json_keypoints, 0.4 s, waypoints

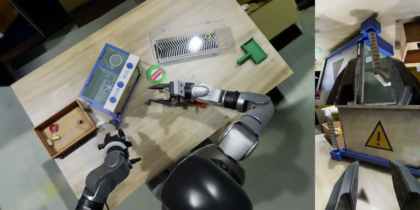R 268 -122 76, 75 66 -3, 66 -75 -1, 35. L 269 59 103, 50 -29 -82, 49 87 -1, 31. Camera 149 -13 835, 10 -12 -99, -76 -65 0
{"right": {"points": [177.4, -200.6, 80.1, 249.4, -100.9, 76.6, 285.6, -142.2, 76.2]}, "left": {"points": [209.1, 93.7, 200.5, 281.6, 81.2, 102.3, 256.9, 36.8, 102.9]}}

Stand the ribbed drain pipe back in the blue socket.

{"right": {"points": [177.2, -200.6, 80.2, 248.8, -100.4, 76.6, 285.8, -142.4, 76.3]}, "left": {"points": [195.9, 100.6, 205.8, 267.6, 88.3, 106.8, 242.3, 42.5, 108.0]}}
